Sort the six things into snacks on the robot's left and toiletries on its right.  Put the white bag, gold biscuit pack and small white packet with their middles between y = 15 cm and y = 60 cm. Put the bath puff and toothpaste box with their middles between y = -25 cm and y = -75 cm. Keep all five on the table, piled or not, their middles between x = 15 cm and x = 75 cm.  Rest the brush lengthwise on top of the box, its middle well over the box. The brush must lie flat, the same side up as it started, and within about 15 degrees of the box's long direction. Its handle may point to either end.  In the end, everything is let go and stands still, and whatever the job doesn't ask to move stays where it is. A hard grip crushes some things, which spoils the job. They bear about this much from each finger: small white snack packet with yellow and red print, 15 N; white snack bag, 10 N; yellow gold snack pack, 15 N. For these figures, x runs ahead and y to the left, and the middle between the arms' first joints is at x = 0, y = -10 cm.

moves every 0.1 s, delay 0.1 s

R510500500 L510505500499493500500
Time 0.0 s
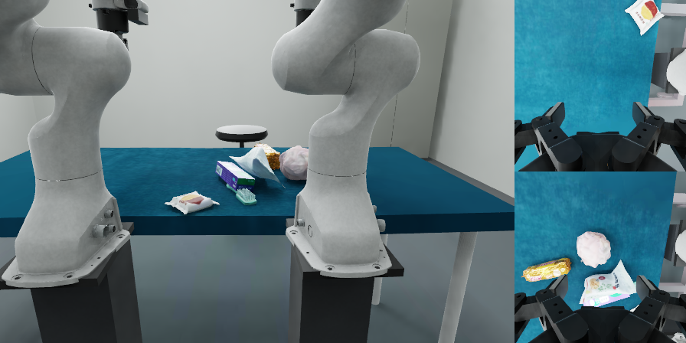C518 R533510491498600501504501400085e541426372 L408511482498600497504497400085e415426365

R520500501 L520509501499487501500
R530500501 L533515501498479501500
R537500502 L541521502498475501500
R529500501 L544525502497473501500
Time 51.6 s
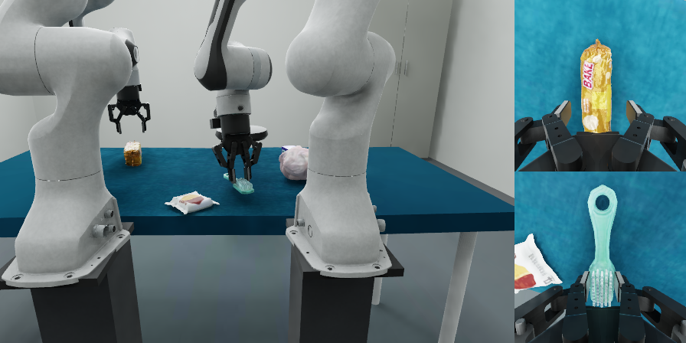C518 R488572462509597477591502542030e529420420 L388559551501600500596499528070e406436450

R508483503501503498490
R510491501501503497490
R511494501500502497490
R511495501501502497490
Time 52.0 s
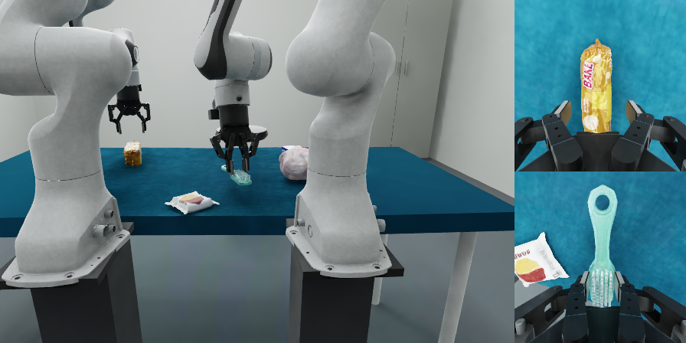C518 R488567462508597478591502541030e533419416 L388559551501600500596499528070e406436450

R509494501
R506495501
R503496500
R501498500
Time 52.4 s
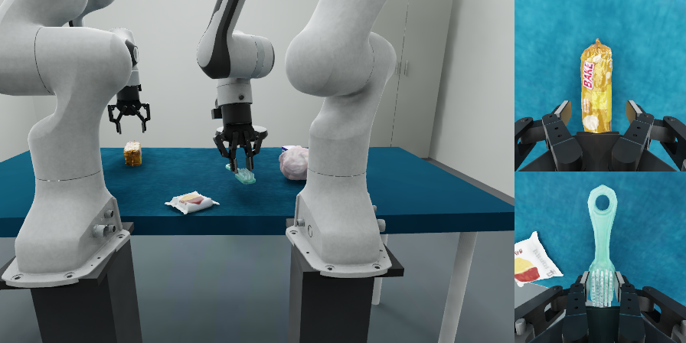C518 R490566463510597478592499540030e534418415 L388559551501600500596499528070e405436450

hold
hold
hold
hold
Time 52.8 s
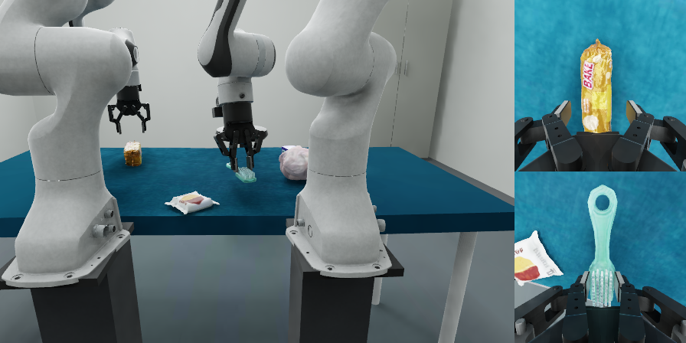C518 R490566462510597478592499540030e535418414 L388559551501600500596499528070e405436450

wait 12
R498500501
R498500501
R503492509
R508485517
R515477525
R521471529
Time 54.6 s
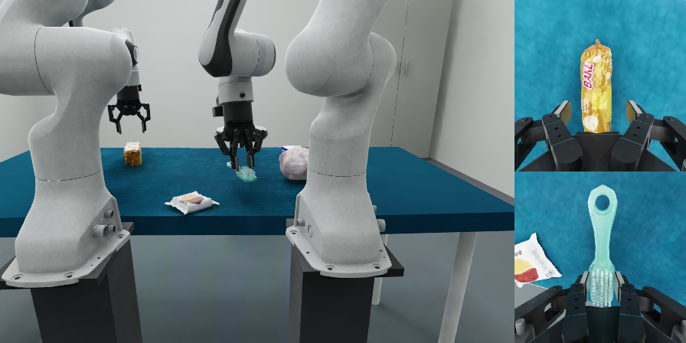C518 R491565465510597479592499540030e536418414 L388559551501600500596499528070e405436450

R524468531
R525467531
R525469530
R525472530
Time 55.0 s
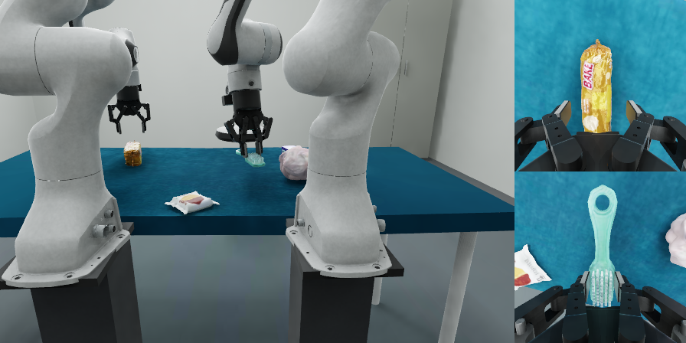C518 R497558475511597479592498539030e538418413 L388559551501600500596499528070e405436450

R525475530
R525477531
R526481532
R526484534498498500490
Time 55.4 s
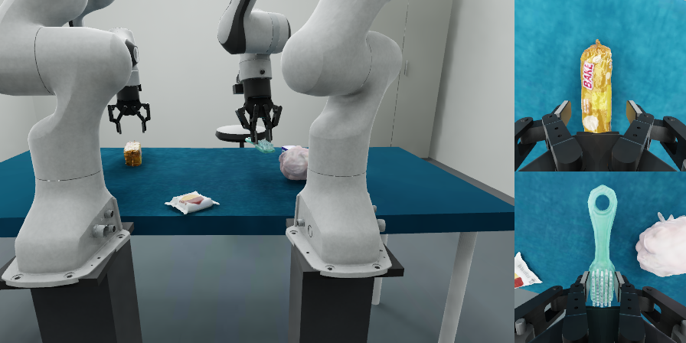C518 R504551486510597480592499538030e540418413 L388559551501600500596499528070e405436450

R527488535497498500490
R527492536497498500490
R527495537497498499490
R526498537497498499490
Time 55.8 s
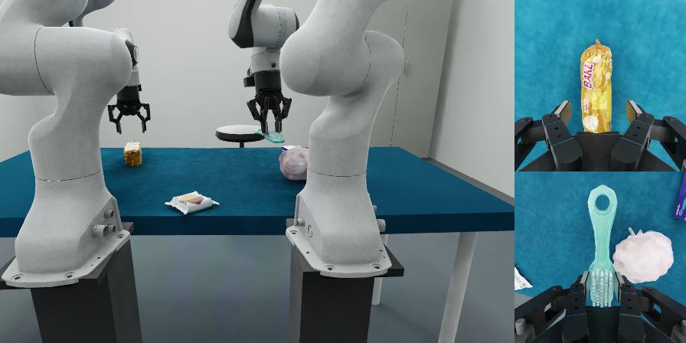C518 R511548496509598480592499538030e539419416 L388559551501600500596499528070e405436450

R526500537497498499490
R526501537497498500490
R526503538497498500490
R525505538497498500490
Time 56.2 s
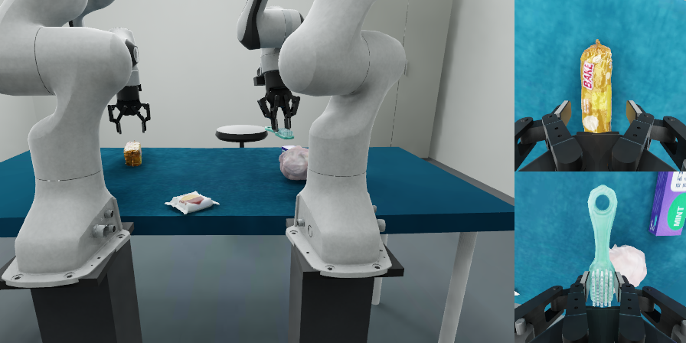C518 R519548508510598481592498539030e536420424 L388559551501600500596499528070e405436450

R523507537497498501490
R521509537496498501490
R520512537496499502490
R519514537497499502490
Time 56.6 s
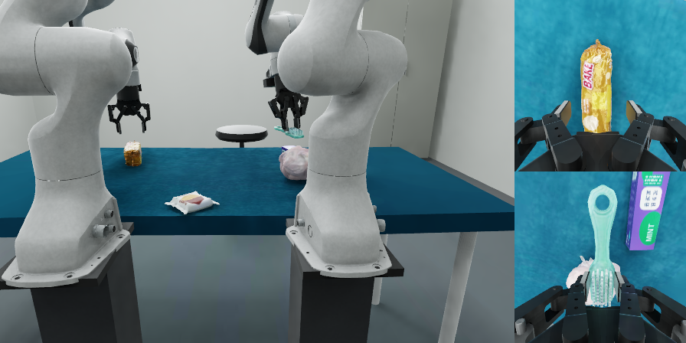C518 R527550519512597481592497540030e533422433 L388559551501600500596499528070e405436450

R519516537497500502490
R518517536497500503490
R510513527498499503490
R508513524498499503490
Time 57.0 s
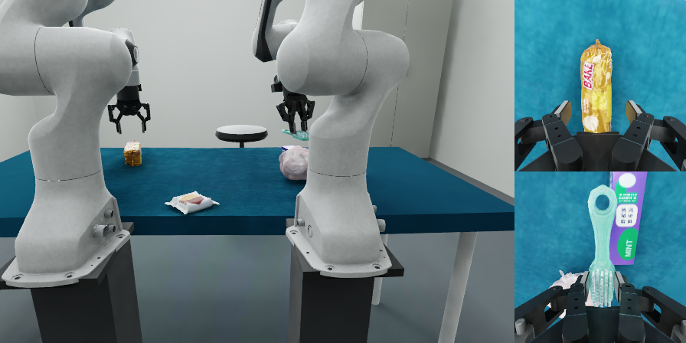C518 R534554530513597480592496540030e529426443 L388559551501600500596499528070e405436450

R506512522498499503490
R505511521499500504490
R503509517499500504490
R502508515499500504490
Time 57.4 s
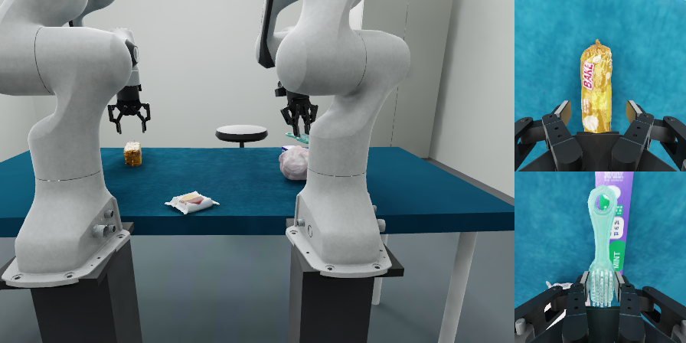C518 R538558535513597479591496540030e527430449 L388559551501600500596499528070e405436450

R501507513499499504490
R499506512499499504490
R498505511499500504490
R497505510499500504490
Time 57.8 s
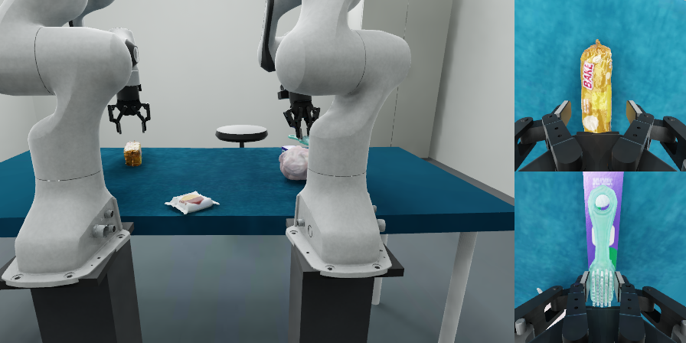C518 R540560539514597479591496541030e527433453 L388559551501600500596499528070e405436450

R497504509499500504490
R497504509499500504490
R496503507499500504490
R494501505500500504490
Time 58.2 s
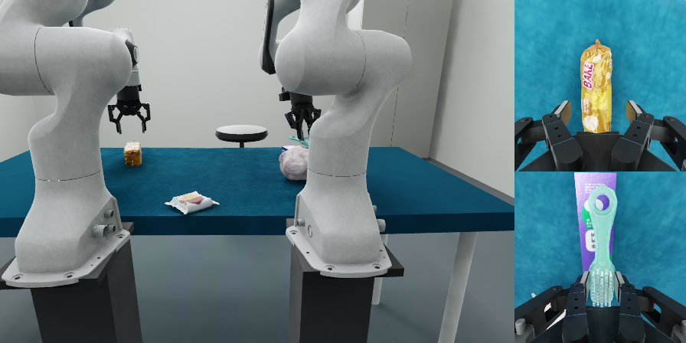C518 R542562541514597478591496540030e526434455 L388559551501600500596499528070e405436450

R493500503500499505490
R492499501500499505490
R492499501500500505490
R492499501500500504490
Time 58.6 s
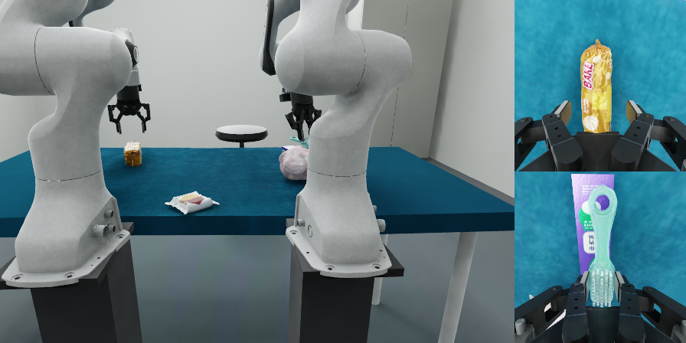C518 R542563542514597478591496541030e526435456 L388559551501600500596499528070e405436450

R494498501500500504490
R496498501
R498498500
R499498499
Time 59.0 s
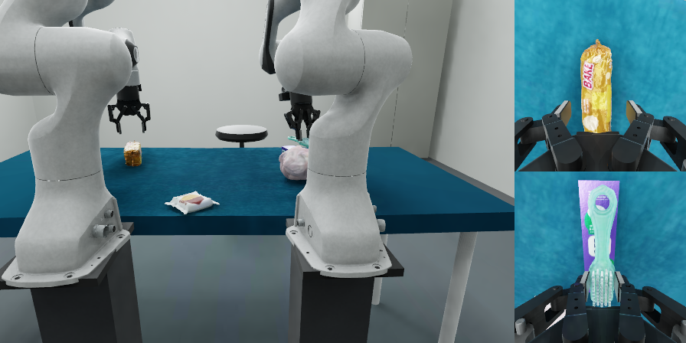C518 R540563542510597479591499541030e526435456 L388559551501600500596499528070e405436450

R499499498
R499499498
R499499498
R500499498
hold
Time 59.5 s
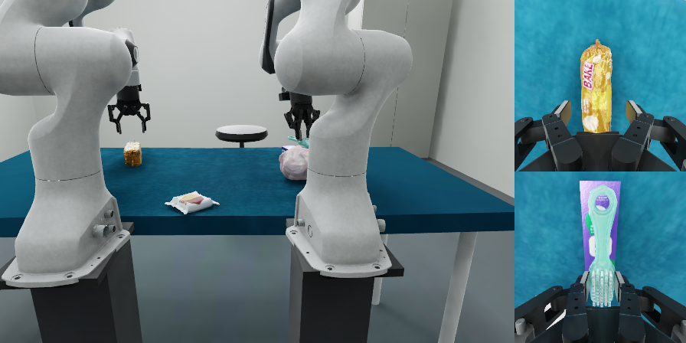C518 R540563542510597478591500541030e527435456 L388559551501600500596499528070e405436450

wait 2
R500505499501500500490 L488498499
R500511499502499501490 L477496499
R499517499504499501490 L464494498
R499522499505499501490 L455492498
R500523499504499501490 L452492497
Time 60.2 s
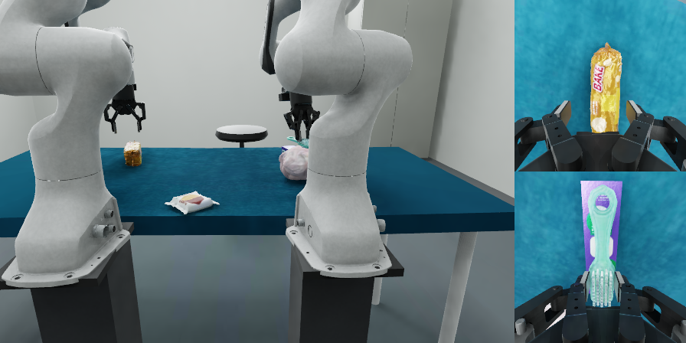C518 R540564542509597479591500541030e527435457 L382559551501600501595499530070e404436450

R501521499503499501490 L452492497
R501519500 L454492497499503500500
R502517501 L455493498499503500500
R501514501 L456493499499503499500
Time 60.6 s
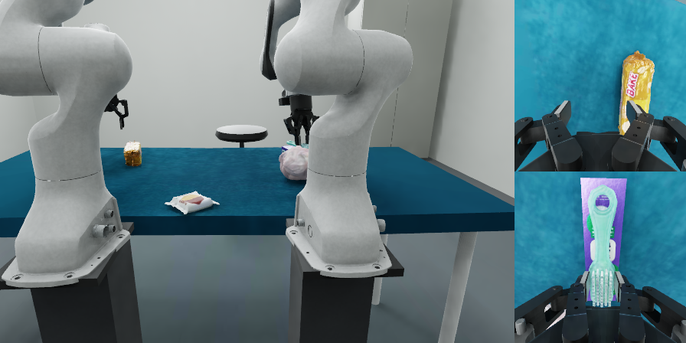C518 R540568542508598481591501541030e527436458 L367556549500600501595500531070e400436449

R501511501 L456494499499503499500
R501509501 L455494499499503499500
R501507501 L454494499499503499500
R501506500502500499530 L454494500499503499500
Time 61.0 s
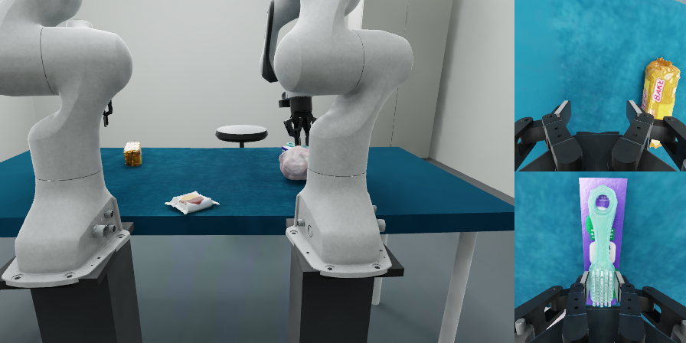C518 R540569542508598481591500541030e527437458 L354553548500600501595500531070e396437450

R501505500501500499530 L454493500499504499500
R501504500501500499530 L454493500499504499500
R501502500500500500522 L454493501500503499500
R500491500500500500513 L457494501500503500500
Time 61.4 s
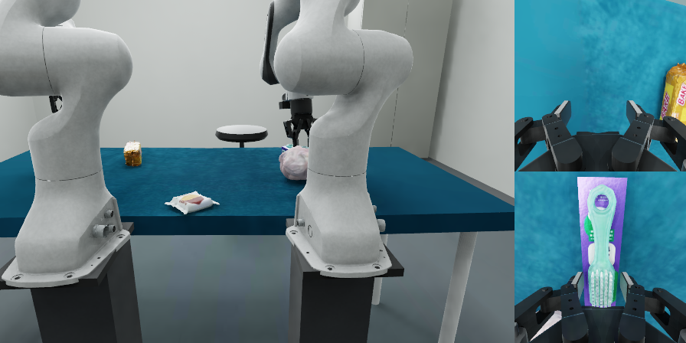C518 R540571542508598483591500542051e526437459 L340551547500600500595499531070e391440450

R500479500 L459495501499503500500
R500466500 L473497501499503499500
R500454500 L485499502499503499500
R499445496499500499525 L494500503499504499500
